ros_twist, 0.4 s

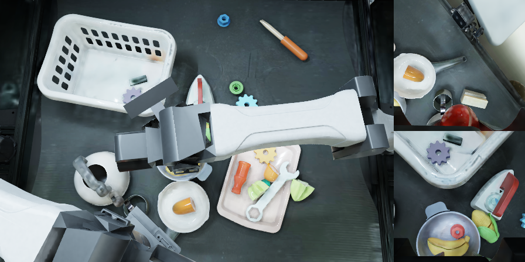R -22 14 101, 34 12 -93, 51 -85 7, 41. L -185 120 165, -21 -1 -98, -72 68 15, 51. Camera -118 -10 718, 21 0 -98, -2 -100 -1

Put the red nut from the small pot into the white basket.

right_twist: {linear: {x: 0.000, y: -0.001, z: 0.000}, angular: {x: -0.01, y: 0.00, z: 0.00}}
right_gripper: {position: 0.041}
left_twist: {linear: {x: -0.001, y: 0.000, z: -0.005}, angular: {x: 0.01, y: -0.01, z: 0.00}}
left_gripper: {position: 0.044}
